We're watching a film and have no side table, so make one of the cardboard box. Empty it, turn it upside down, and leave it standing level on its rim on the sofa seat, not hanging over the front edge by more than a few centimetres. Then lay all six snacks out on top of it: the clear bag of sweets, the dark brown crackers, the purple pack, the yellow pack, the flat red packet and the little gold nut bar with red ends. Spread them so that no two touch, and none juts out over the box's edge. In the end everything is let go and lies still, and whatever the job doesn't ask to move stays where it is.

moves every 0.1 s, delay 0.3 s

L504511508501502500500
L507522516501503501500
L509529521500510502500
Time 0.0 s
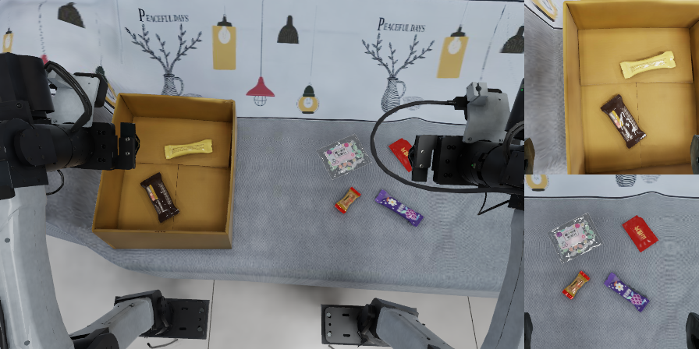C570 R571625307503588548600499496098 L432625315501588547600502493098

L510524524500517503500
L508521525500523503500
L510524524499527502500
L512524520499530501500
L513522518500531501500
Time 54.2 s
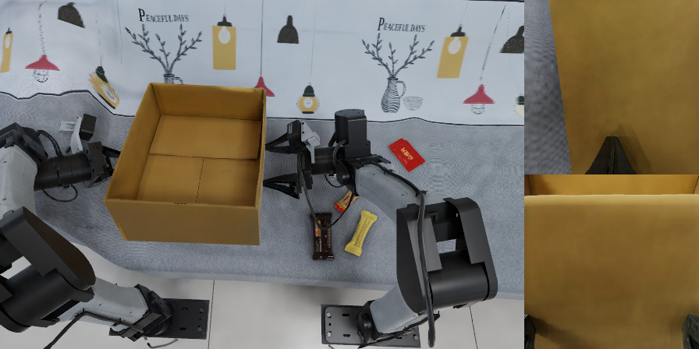C570 R497665321401516501506531595093 L429664323573554542560420500000

R487459492493500509500 L536456492499498473500
R486458492492500509500 L536456493499499473500
R486456492489501508500 L536455492498499474500
R486456491487501508500 L536454491498500475500
R486456491485500507500 L535453490498501478500
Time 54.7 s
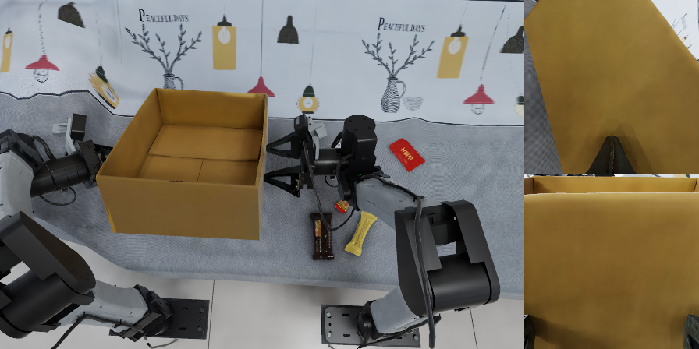C570 R497661320400508504507549587093 L429660324575544549551414500000

R485456492484499506500 L535454490497503480500
R485458492483498505500 L535456489496504482500
R485459491482498504500 L535456489495504483500
R485462492482497504500 L534459488494505484500
R485464493481497504500 L534462487494505485500
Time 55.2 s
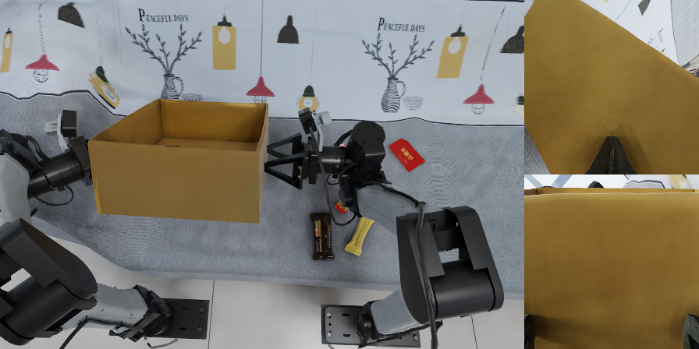C570 R498655320400503507507573568093 L430653325577535554543410498000

R484467494480497504500 L534466487494505486500
R484469495480497503500 L533469487495505486500
R484469495480498503500 L533469487495505487500
R484469495480498504500 L533469487495505487500
R484469495479500504500 L534468487495505487500
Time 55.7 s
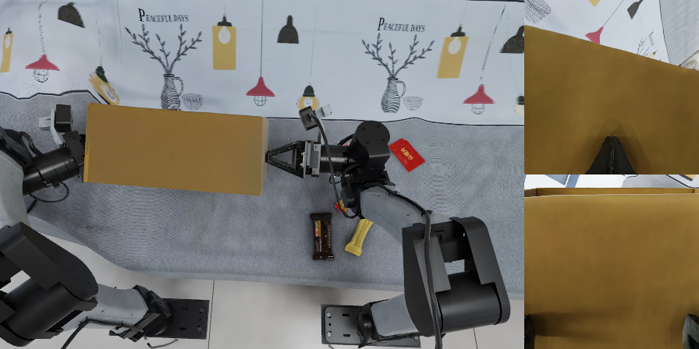C570 R498651318400502507505591540093 L430648325577533554540409498000

R484470495480501504500 L533469487495505487500
R484469494480502504500 L533468487495505487500
R484470493480503503500 L533470487494505488500
R484472493479505503500 L533472487494505489500
R483474493479506502500 L533473486493506489500
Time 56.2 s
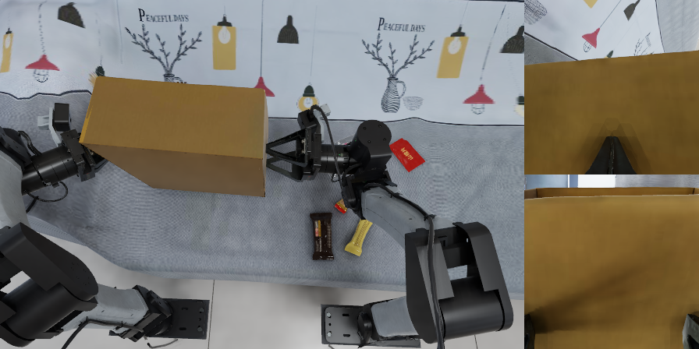C570 R498650317400502506502600507093 L430647326578532554539408498000

R483475494479507501500 L532475486493506490500
R483477494478508500500 L532476486493506490500
R483480494476508499500 L533479485493506490500
R483483496476509498500 L533481485492506490500
R483487498475509497500 L533484485492506490500
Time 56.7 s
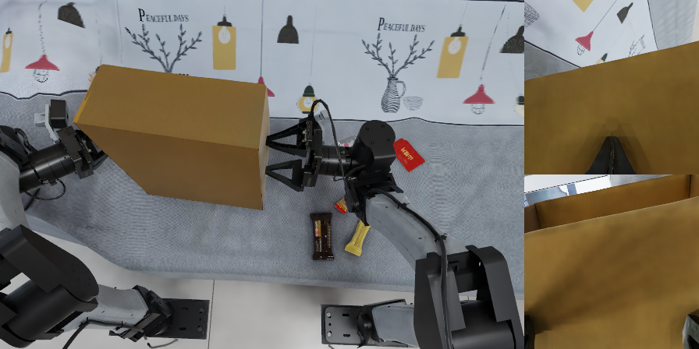C570 R497645315401503510501597476093 L430644326578530555538408496000

R483490500474510496500 L534486485493506489500
R485493501474509495500 L537489485493506488500
R486496500473507494500 L539493484494506487500
R488499498473505494500 L544496482494506486500
R489499496474504494500 L547496481494506486500
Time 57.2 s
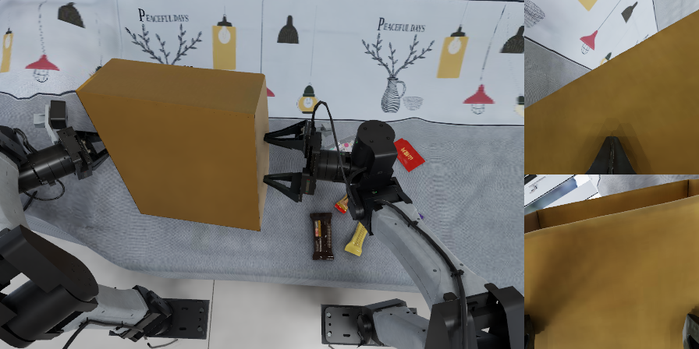C570 R496644312402510517499585447093 L429645326577532555540408498000

R491502493474501495500 L551499479493507486500
R500500500500500500500 L500500500500500500505
R500500500500500500500 L500500500500500500505
R497498498506498501500 L500498502497502499505
R497496499505499501500 L502499501498502500505
